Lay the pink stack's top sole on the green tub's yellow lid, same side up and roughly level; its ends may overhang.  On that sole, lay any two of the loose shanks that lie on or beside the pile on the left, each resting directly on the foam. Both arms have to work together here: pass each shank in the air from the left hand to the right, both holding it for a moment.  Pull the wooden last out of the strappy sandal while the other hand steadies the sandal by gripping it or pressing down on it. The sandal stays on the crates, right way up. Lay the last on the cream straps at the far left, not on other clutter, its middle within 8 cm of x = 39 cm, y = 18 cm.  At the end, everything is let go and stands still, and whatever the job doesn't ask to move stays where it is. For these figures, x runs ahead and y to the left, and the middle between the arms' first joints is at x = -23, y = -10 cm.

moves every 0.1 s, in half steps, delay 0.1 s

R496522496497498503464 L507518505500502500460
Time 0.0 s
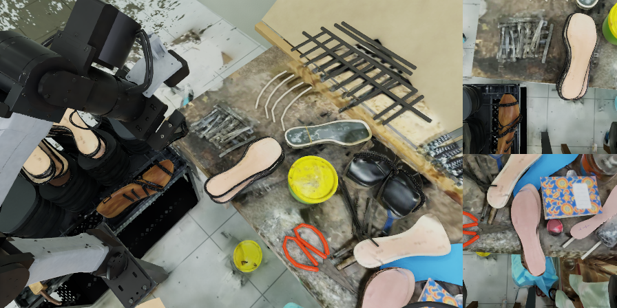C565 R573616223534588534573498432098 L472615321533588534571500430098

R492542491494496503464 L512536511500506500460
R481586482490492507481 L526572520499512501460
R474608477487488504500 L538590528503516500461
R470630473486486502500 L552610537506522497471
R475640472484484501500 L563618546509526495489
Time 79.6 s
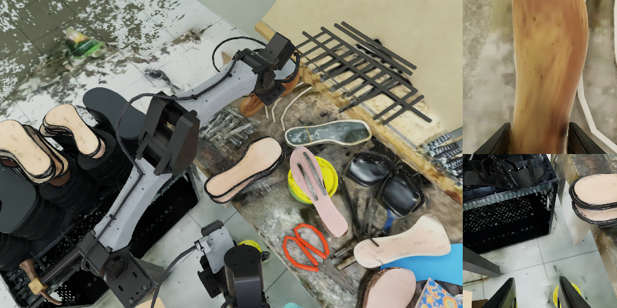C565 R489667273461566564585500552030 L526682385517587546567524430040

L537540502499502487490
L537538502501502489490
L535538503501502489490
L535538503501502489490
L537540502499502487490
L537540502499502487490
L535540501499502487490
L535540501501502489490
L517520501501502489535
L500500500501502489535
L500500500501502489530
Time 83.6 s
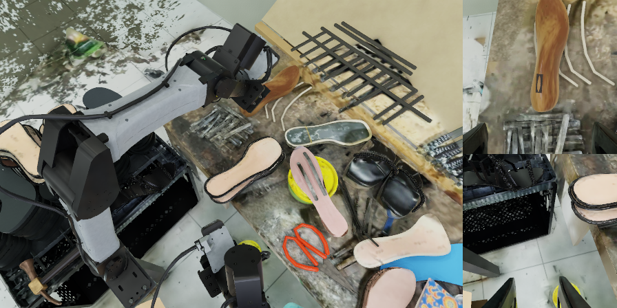C565 R489667273461566564585500552030 L511650365529578556570523432074

L516490497503502492500
L514490495502502493500
L514490495502502493500
L514490495502502493500
L514488495502502493500
L514490495502502493500
L514490495502502493500
L514488495502502493500
L513490496502502493500
L513490496502502493500
L513490496502502493500
L513488496502502493500
L513488496502502493500
L513490496502502493500
L513490496502502493500
L512490495502502493500
L512490495502502493500
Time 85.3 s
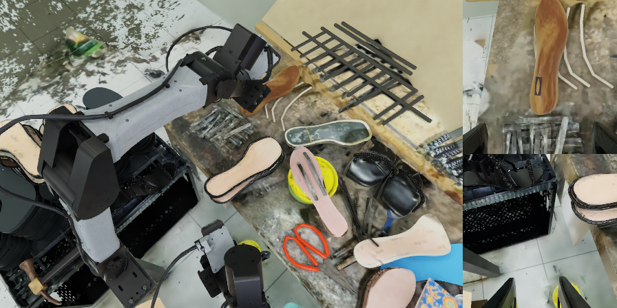C565 R489667273461566564585500552030 L512650365530577556570522432074

done
